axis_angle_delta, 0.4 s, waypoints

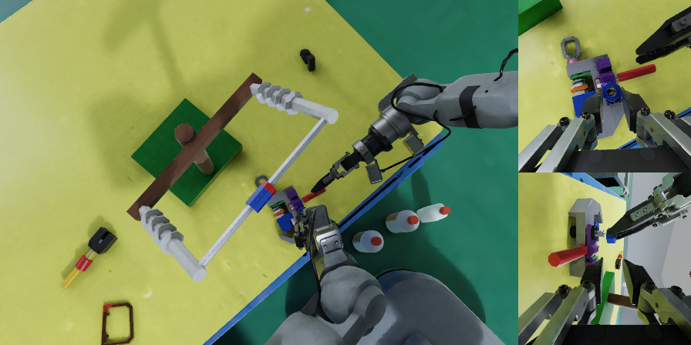R 475 -93 80, 8 96 -26, 2 26 97, 25. L 452 -36 72, 47 -22 -85, -42 -91 0, 21. Camera 463 91 957, 14 -13 -98, -67 -74 0

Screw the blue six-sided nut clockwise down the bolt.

right position: 0.0 0.0 0.0; gripper: 2.6
left position: -0.4 -0.2 -0.6; rotation: -0.02 0.02 1.00 6.9; gripper: 0.0
